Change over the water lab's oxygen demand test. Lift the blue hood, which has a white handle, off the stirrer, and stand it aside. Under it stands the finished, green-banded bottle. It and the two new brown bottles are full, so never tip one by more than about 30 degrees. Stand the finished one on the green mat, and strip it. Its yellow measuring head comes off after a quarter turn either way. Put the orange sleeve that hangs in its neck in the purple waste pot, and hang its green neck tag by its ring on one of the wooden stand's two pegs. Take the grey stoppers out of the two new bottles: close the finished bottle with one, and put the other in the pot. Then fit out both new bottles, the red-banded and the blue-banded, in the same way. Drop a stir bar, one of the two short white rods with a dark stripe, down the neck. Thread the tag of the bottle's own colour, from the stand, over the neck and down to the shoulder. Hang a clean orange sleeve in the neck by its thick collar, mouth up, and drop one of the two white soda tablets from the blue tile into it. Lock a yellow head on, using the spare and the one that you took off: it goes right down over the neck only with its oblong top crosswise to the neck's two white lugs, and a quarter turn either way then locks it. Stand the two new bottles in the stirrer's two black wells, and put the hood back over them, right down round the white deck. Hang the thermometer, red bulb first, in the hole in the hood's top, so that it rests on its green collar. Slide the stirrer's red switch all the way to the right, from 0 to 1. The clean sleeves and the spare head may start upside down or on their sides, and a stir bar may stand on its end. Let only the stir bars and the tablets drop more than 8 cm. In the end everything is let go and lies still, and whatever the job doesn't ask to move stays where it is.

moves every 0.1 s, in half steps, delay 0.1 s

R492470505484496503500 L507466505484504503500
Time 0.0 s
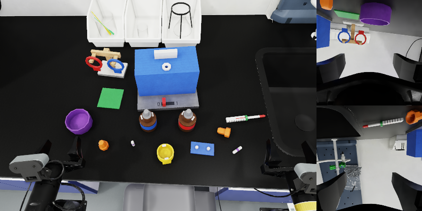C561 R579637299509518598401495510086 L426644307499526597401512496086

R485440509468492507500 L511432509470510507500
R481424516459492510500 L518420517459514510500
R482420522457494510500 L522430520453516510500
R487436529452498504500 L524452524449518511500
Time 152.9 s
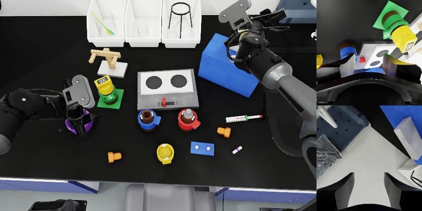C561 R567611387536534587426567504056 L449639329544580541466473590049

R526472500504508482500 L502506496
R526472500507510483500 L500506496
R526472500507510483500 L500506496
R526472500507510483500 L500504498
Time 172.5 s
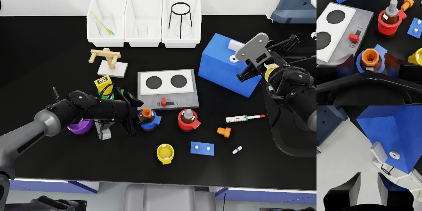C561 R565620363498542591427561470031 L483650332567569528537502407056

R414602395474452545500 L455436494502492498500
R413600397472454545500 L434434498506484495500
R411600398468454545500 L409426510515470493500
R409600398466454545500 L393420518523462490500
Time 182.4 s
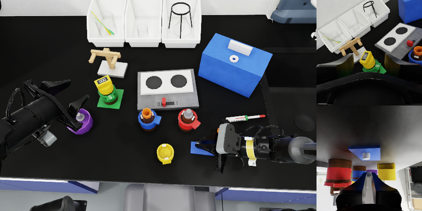C561 R524661308419551527470502405008 L442615331543543579575531442056

R411380520500486518493 L499504506
R381396543491488517493 L497504506
R367416560483496516493 L497504506
R370442572481506514493 L497504506
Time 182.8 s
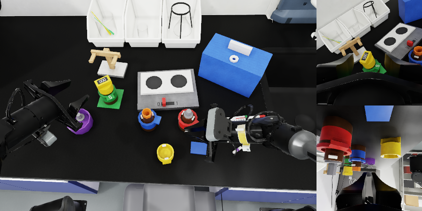C561 R511645313416549522478507403008 L442615331543543579575531442056

R378460575481514510493 L497504506
R397476565485516507493 L497504506
R411482556487518507493 L499504506
R428494543489516507493 L499504506
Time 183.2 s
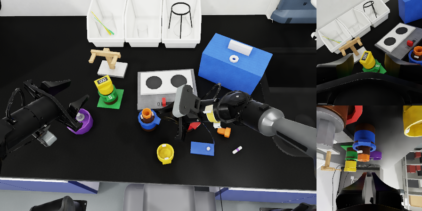C561 R494639325417551523476504403009 L442615331543543579575531442056

R439500536493514507493 L497504506
R456508524495510507493 L497504506
R467512517497506506493 L497504506
R479504510495506509493 L497504506
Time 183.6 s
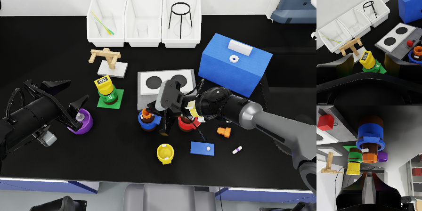C561 R486642330420554526473505404009 L442615331543543579575531442056

R483494508495506510493 L497504506
R484484503493506513493 L499504506
R484482503493506513493 L499504506
R486482501493506513493 L497504506
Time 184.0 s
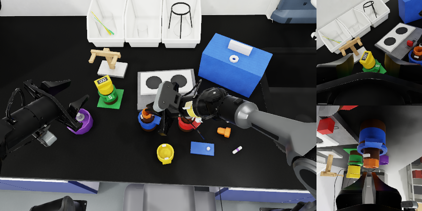C561 R485644330421555526473506404009 L442615331543543579575531442056

R486482501493506513493 L497504506
R486484501493506513493 L497504506
R486484501493506513493 L497504506
R486484501493506513493 L497506506
R486484501493506513493 L497504506
R486484501493506513493 L499504506
R488484501493506511493 L499504506
R490488501495504509493 L497504506
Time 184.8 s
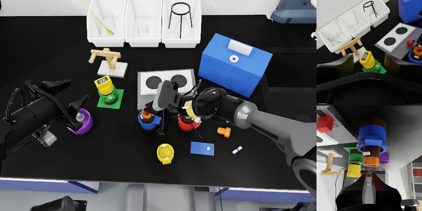C561 R485643331420553527471505404009 L442615331543543579575531442056

R494490499497502506493 L497504506
R496492500497502506493 L497504506
R496492500496502504493 L497504506
R496494498 L497504506
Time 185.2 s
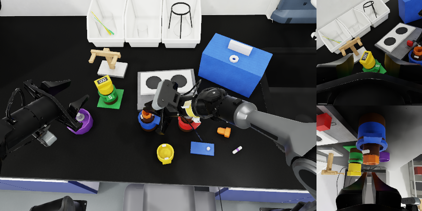C561 R484643331419552527470504405009 L442615331543543579575531442056

R496494498 L499504506
R496494498 L499504506
R496494500 L497504506
R498494500 L497504506
R498494500 L497504506
R498494500 L497504506
R498494500 L497504506
R498494500 L499504506
R498494500 L499504506
R495502494494500505493 L497504506
R495508492495500507493 L497504506
R495512488493500507493 L497504506
R495512486493500507493 L497504506
R497512492494500505493 L497504506
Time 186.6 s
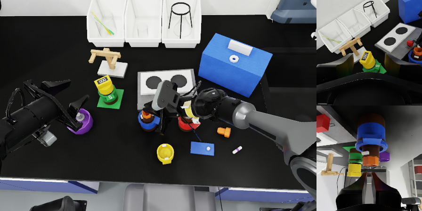C561 R484644331419552527470503405008 L442615331543543579575531442056

R498512496 L499504506
R500512502498500502493 L499504506
R500508500 L497504506
L497504506
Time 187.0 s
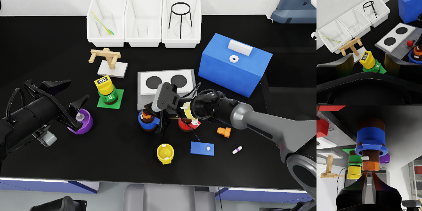C561 R484646331419552527470503405008 L442615331543543579575531442056

L497504506
L499504506
L497504506
L497504506
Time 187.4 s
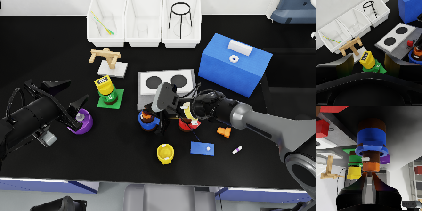C561 R483647331419552527470503405008 L442615331543543579575531442056

L497504506
L499504506
L499504506
L497504506
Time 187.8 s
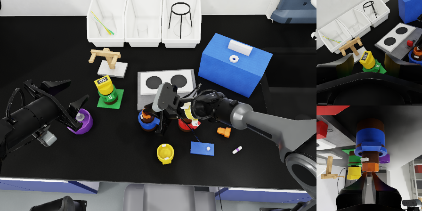C561 R484647331418551527470501405008 L442615331543543579575531442056

L497506506
L497504506
L497504506
L497504506
R500498500500500500515 L497506514501510514517
R500498500500500500515 L498506522505520530517
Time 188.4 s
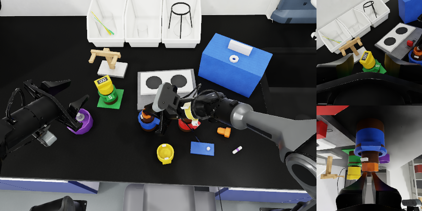C561 R484647331418551527470501405010 L442615331543543579575531442060

R500500500500500500511 L501506530513536551509
L503506532518546563500
R508482497502500500500 L505506532522554570500
R514466497 L505508530523558572500
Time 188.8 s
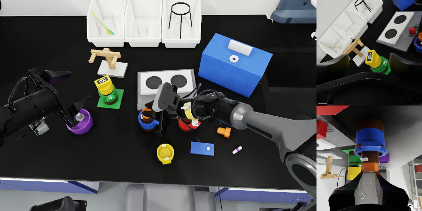C561 R484647331418551527470501405022 L442616336545550574553552433073

R526452496504502500500 L504506528527560572500
R532446497 L502506528526562570500
R558446515502518504500 L502506528526562570500
R581448533501534506500 L502506528528564570500
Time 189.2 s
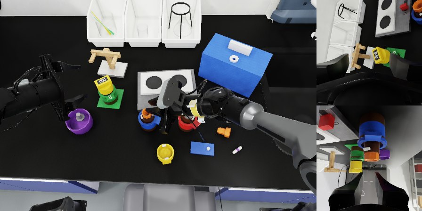C561 R488640331418550528469503405022 L443617340548558566506572431073

R609462550501550508500 L500504526528564568500
R628472563501560508500 L498504526530566566500
R640488562499566508500 L498504526530568564500
R645496553499566506500 L498504526530568564500
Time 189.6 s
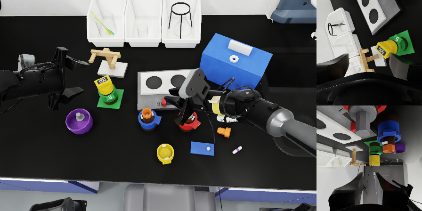C561 R505633337425546548446501416022 L444618344548567557458575448073

R648508539496564504500 L500506526530570562500
R649514529496562502500 L498508524532572561500
R640522516494556501500 L498512524529574560500
R629526505492552501500 L498514524529574558500
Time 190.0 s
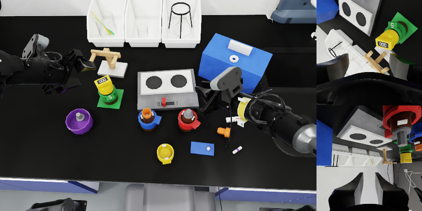C561 R529633343445544571420497440022 L445621348547574548422560482073

R608528496492542501500 L498518526527576556500
R591528490492536499500 L498522524527578554500
R571526490492528499500 L500528524525580552500
R559524489492522499500 L500532524525580550500
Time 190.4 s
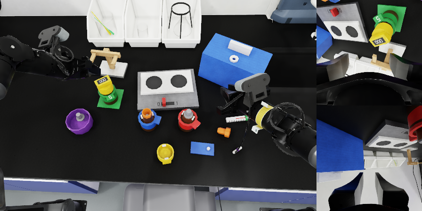C561 R547636342465547581407493463022 L445626352544582538410536525073

R547520490494518501500 L502534522522580546500
R539516488494516501500 L502536520520578542500
R522512494496508498500 L503534516515570535500
R508510499 L505532514513562531500
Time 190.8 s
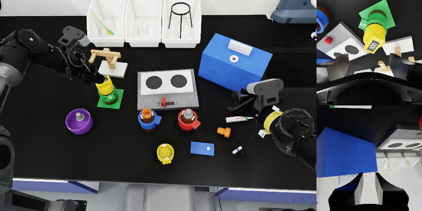C561 R556638340474549584403491476022 L446634355539588527424514564073

R498510502 L503526514512550525500
R496510500 L503520514512542521500
R496510500 L503522508509532515500
R496508500 L504526502505526512500
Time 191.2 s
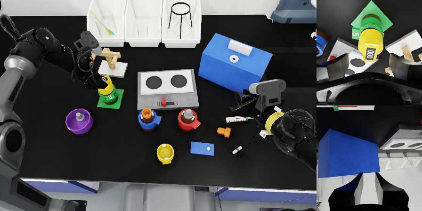C561 R557638339476549584403491477022 L448642357535592519443505582073

R494508503 L502514500507516507500
R494508503 L498502498507510505500
R494508503500496496500 L496490498507506505500
R494508503 L496486498507504505500
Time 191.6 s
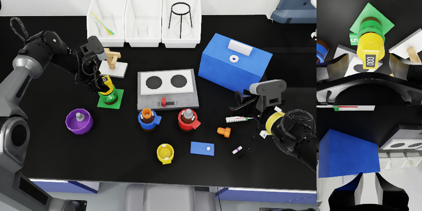C561 R557638339476549584403491478022 L448646357535592516450504587073

R492510503498494496500 L496484498506502503500
R492510501498494496500 L496484498506502503500
R490510501498494496500 L496484498506502503500
R492508503498494496500 L496484498506502503500
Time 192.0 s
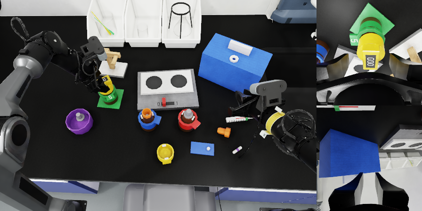C561 R557638339476549584403491478022 L448647357535593515451504587073

R492508503498494496500 L496484498506502503500
R492508503500494496500 L496484498506502503500
R492508503500494496500 L496484498506502503500
R492506503500494496500 L498486498506502503500
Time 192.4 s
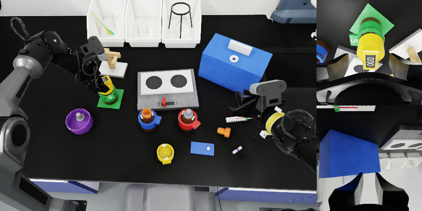C561 R557639339476549584403491478022 L448646357534593516451503587073

R490508503500494498500 L498490500
R490508503498494498500 L498494500
R490508503500494498500 L498496500
R490508503500494498500 L498496500
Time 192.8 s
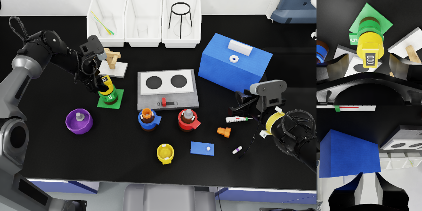C561 R557639339476549584403491478022 L448645357533593517451502587073

R490506503500494496500 L498494500
R490506503500494496500 L498494500
R490506503500492496500 L498494500
R490508503498492496500 L498496498
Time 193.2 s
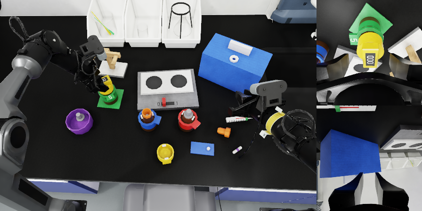C561 R557639339477549584403491479022 L448645357533593517451502587073

R490506503498494498500 L498496498
R488506503500494498500 L500496500
R490504505500494498500
R490504505500494496500
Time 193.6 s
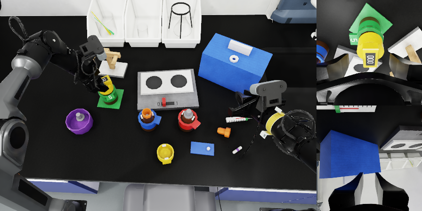C561 R557639339477549584403491478022 L448645357533593517451501587073

R488506503500494496500
R490506503500494496500
R490506503500494496500 L498502500502502500500
R490506503500492496500 L496510502500504500500
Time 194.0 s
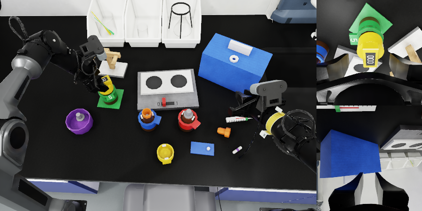C561 R557639339477549584403491479022 L448645357533593517451501587073

R488506503500492496500 L496510500
R488506503500494498500 L498508500
R490506503500494498500 L498508500
R490506503500494498500 L498508500
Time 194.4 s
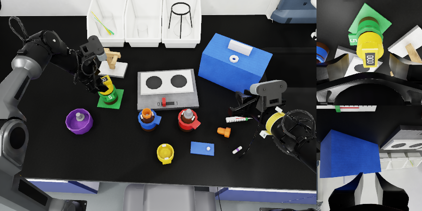C561 R557639339477549584403491479022 L448645357533593518454500589073

R488506503500492496500 L498508500
R488506503500492496500 L498508500
R488506503500492496500 L498508500
R488506503500492498500 L498506500
R488506503500492498500
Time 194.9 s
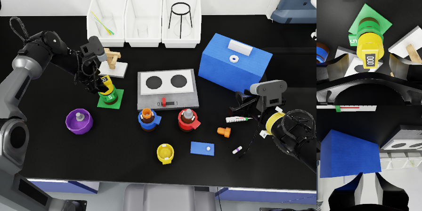C561 R557639339477549584403491478022 L448646357533593517454500589073

R488506503498494498500
R488506503498494498500
R488506503500494498500
R488506503500492496500
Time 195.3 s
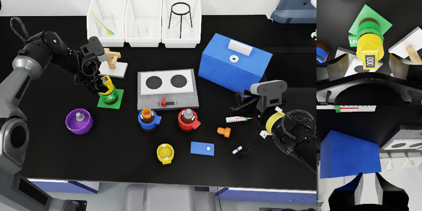C561 R557639339477549584403490479022 L448646357533593517454501589073

R488506503500492496500
R488506503500492496500 L506512501
R488506503500492496500 L510522501500502498500
R488506503500494496500 L508520501
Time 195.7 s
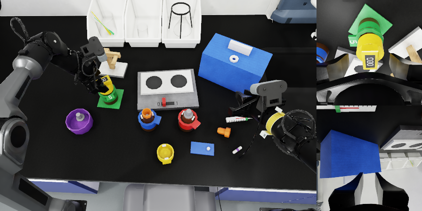C561 R557639339477549584403491478022 L448647357533593517453501588073

R488506503500494498500 L508522501
R488506503500492496500 L506520501
R488506503500492496500 L508520501
R488508503500492496500 L506518501
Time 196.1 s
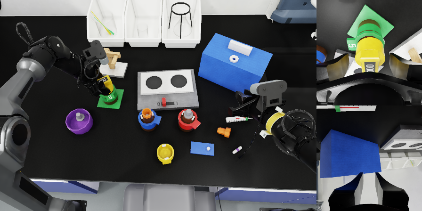C561 R557639339477549584403491479022 L448651358534593517453501588073

R490506503500494498500 L506518501
R490506503500494498500 L506516501
R490506503500494498500 L506518501
R488506503498494496500 L506512501
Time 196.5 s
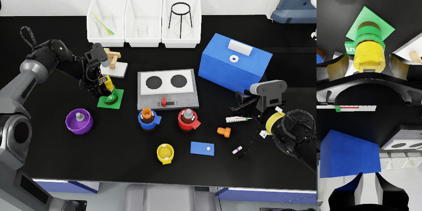C561 R557639339477549584403491479022 L448654358534593517453502588073

R488506503500492496500 L506506499
R488506503500492498500 L506500497
R488506503500492498500 L506498497
R488506503500492498500 L506498497
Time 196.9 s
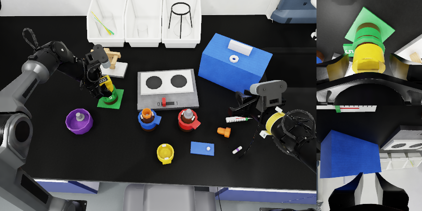C561 R557639339477549584403491479022 L449655358534593517453501588073

R488506503500494498500 L506498497
R488506503500494498500 L506498497
R488506503500492496500 L506498497
R488506503500492496500 L506498497
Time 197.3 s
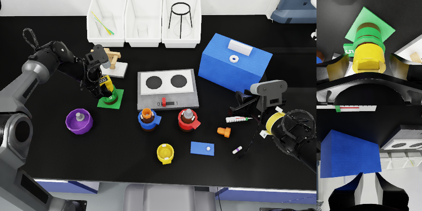C561 R558639339477549584403490479022 L449655358534593516453501588073

R488506503500492496500 L504498500
R488506503500492498500
R488506503500494498500
R488506503500494498500
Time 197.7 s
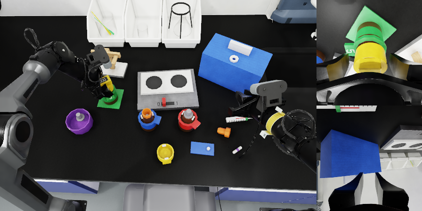C561 R558639339477549584403491479022 L449655358534593516454502589073

R488506503500492496500
R488506501500492496500
R486506501498492496500
R488506503498492498500 L500498500500498502460
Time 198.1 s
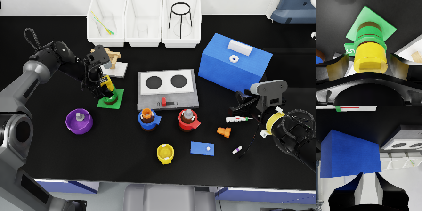C561 R558639339477549584403491479022 L449655358534593516454502589073

R488506503500494498500 L500498500500498502460
R488506503500494496500 L498498500500498500460
R490504505500494496500 L498498500502500500460
R488506503500492496500 L498498500502500502460
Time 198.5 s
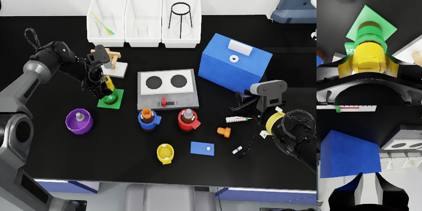C561 R558639339477549584403491479022 L450655358534593516454502589053

R488506503500492496500 L498498500502500502460
R488506503500492496500 L494492503504484502490
R490506503500494498500 L490486505506468501490
R488506503500494498500 L491486507506456501490
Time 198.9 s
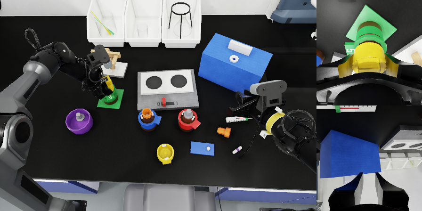C561 R557639339477549584403491478022 L450655358534592518450501587053

R488506503500494498500 L491488509506452501490
R488506503500492496500 L491488513508450501490
R488506503500492496500 L489488515508450501490
R488506503500492496500 L487486517508450501490
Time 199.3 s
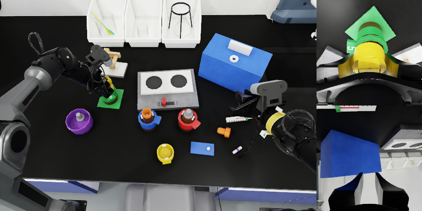C561 R558639339477549584403491479022 L450655358527593526430501572053

R488506503500492498500 L487486517510450501490
R488506503500494498500 L487486517510450501490
R488506503500494498500 L488484519512452501490
R488506503500492498500 L490484519512452501490
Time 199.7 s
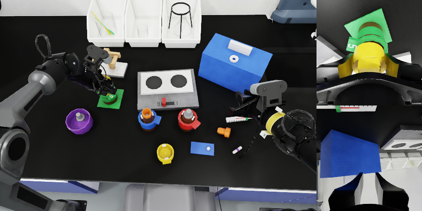C561 R558639339477549584403491479022 L449655359519593532413501550053

R488506503500492496500 L490484519512452503490
R488508501498492496500 L490482519512452503490
R488506503500492498500 L490482521512454503490
R488506503500494498500 L488484521512454503490
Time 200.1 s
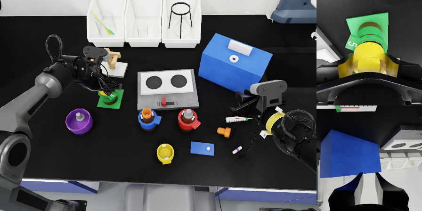C561 R558639339477549584403491478022 L449655359510593536403500525053

R488506503500494498500 L486488521510454505490
R488506503500494498500 L486486521510454505490
R488506503500492496500 L486486521510456505490
R488506501500492496500 L488468519510472505490
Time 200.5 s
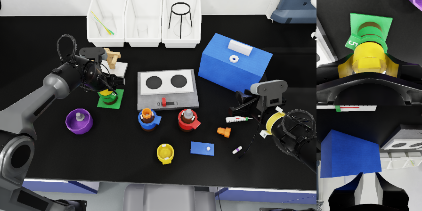C561 R558639339477549584403490479022 L448655359499592538400500498053

R486508501500492496500 L490454519512486505490
R488506503500492496500 L490446519512496505490
R488506503500492496500 L488442521513500507490
R488506503498492498500 L488434521515502507490
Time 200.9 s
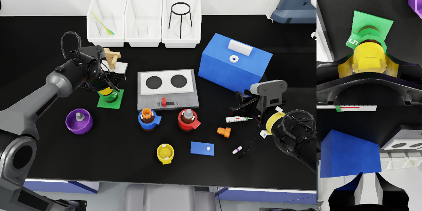C561 R558639339477549584403491479022 L448653359496593537401501487053

R488506503498492498500 L488428521515502507490
R488506503500494498500 L490440519513504507490
R488504505500494496500 L489458517511504507490
R488504505500494496500 L487478513509504507490
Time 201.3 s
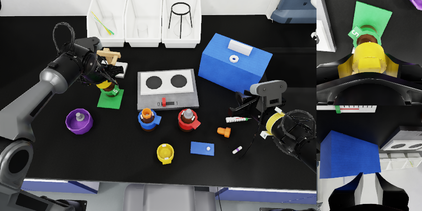C561 R558639339477549584403491478022 L448645360496592540401502486053

R488506503500494498500 L487484513509504507490
R488506503500492498500 L487484515509504507490
R488506503500492496500 L487484515509504509490
R488506503500492496500 L487484515509504509490
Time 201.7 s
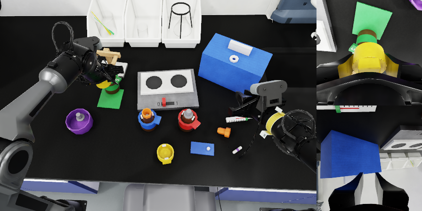C561 R558639339477549584403491479022 L448645360496592539401502486053

R488506503500494498500 L487484515509504509490
R488504503500494498500 L485484515509504509490
R488504503500492496500 L485484515509504507490
R488506503500492496500 L485484515509504509490
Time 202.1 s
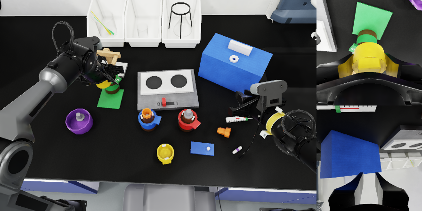C561 R558639339477549584403490479022 L449645360496592539401502486053

R488506503500492496500 L485484515509504509490
R488504503500492498500 L485484515509502507490
R488504503500494498500 L485484515509504509490
R488504503500494498500 L483504516507504509490
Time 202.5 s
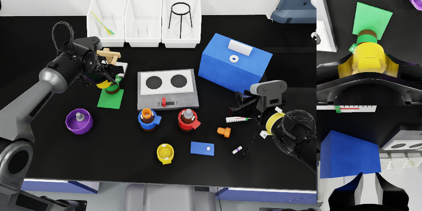C561 R557639339477549584403491478022 L449645360496592539401502486053

R488504503500494496500 L483522516505504510490
R488506503500492496500 L481530516507504509490
R488506503500492496500 L482532518507504509490
R488506503500492496500 L482528520507504509490
